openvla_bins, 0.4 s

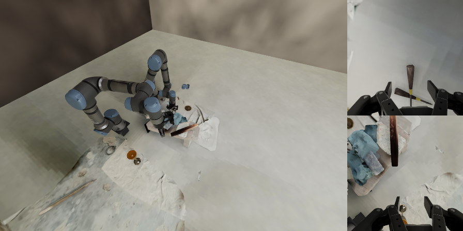R -81 118 832, 8 58 81, 33 75 -57, 53. L -14 -62 1554, 0 60 80, -99 -11 8, 76. Camera 1245, 0 -60 -80

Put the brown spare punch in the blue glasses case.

128 128 128 128 128 128 154 128 131 130 128 129 129 107
